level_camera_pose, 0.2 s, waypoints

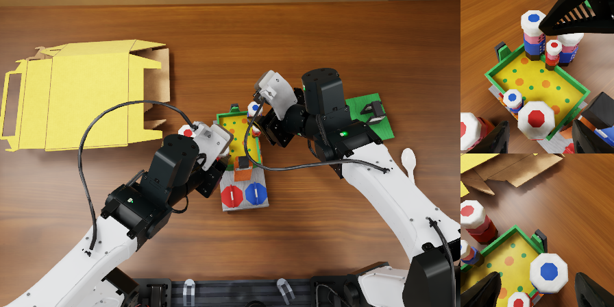R 61 739 334, -61 64 47, 61 0 79, 53. L -28 739 243, 48 64 60, 78 1 -63, 47. Camera 917, 0 95 31, 100 0 0
R515685334439564547561500579053 L493685311548564560578501437047

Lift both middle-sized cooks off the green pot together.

R516685334439564547562500579052 L492685311547564561579500438046
